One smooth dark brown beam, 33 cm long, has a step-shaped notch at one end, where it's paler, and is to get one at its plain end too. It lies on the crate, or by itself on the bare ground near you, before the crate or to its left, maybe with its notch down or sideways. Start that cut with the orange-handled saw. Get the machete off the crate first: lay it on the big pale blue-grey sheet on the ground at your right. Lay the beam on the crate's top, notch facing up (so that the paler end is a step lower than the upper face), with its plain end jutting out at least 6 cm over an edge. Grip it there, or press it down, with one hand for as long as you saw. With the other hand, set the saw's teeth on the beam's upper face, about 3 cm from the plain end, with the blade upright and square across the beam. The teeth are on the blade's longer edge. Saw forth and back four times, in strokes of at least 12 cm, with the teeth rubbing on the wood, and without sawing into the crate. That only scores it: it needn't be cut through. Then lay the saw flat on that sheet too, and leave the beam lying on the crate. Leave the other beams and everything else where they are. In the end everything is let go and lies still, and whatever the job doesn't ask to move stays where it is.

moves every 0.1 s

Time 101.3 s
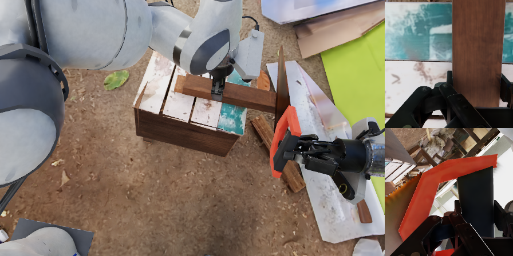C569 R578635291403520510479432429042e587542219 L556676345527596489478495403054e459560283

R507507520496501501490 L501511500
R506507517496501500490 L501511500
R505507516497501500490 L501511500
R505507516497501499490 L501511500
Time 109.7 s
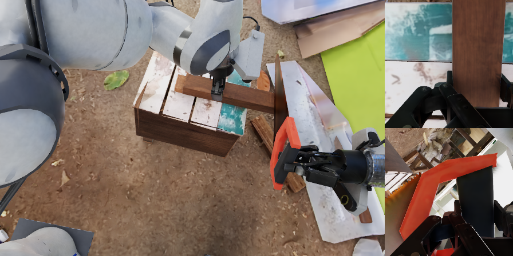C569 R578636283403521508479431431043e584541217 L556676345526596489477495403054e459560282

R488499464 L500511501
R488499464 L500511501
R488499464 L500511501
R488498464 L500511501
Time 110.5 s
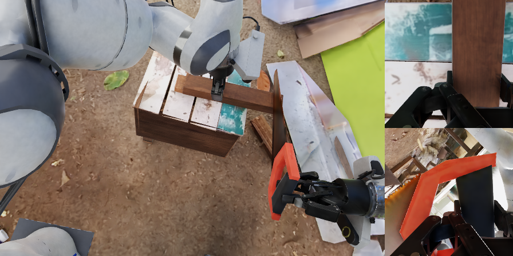C569 R574635267403521508479431431043e573539211 L556676345526596489477495403054e459560282

R493499481 L500511501
R494498483 L500511501
R495496488 L500511501
R495493493 L500511501
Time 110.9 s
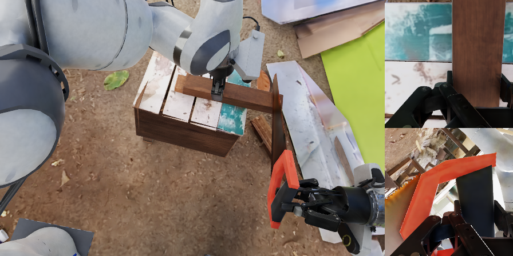C569 R573634263403521508479430431043e570538209 L556676345526596489477495403054e459560282

R496490496 L500511501
R496487499 L500511501
R498489500 L500511501
R499492501 L500511501
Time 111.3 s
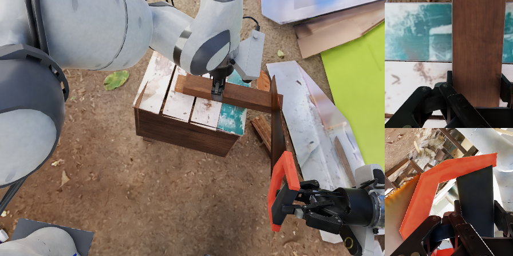C569 R572632262403522507479430432043e567538208 L556676345526596489477495403054e459560282

R499494501 L500511501
R499496502501503501490 L500511501
R499496502501503502490 L500511501
R499497502 L500511501
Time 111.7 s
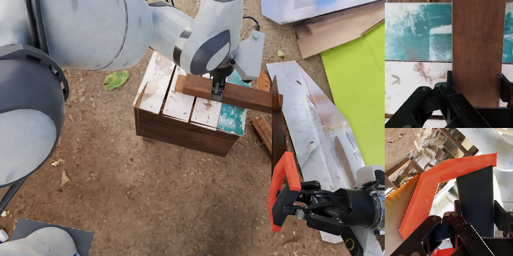C569 R572632261403522508479430432043e567538208 L556676345526596489477495403054e459560282

R499497503 L500511501
R499498504 L500511501
R499498504 L500511501
R500499503 L500511501
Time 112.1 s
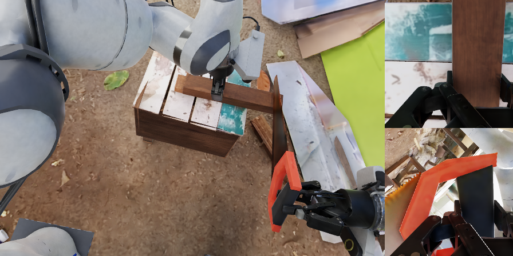C569 R572631262403520510479430432042e566538208 L556676345526596489477495403054e459560282

R500499502 L500511501
L500511501
L500511501
L500511501
L500511501
R500508498 L500511501
R501515497 L500511501
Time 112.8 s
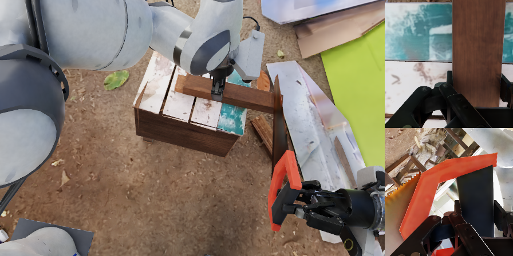C569 R571631262403520510478430432042e566538208 L556676345526596489477495403054e459560282

R504516506 L500511501
R507515516 L500511501
R509513525 L500511501
R511512531499499500490 L500511501
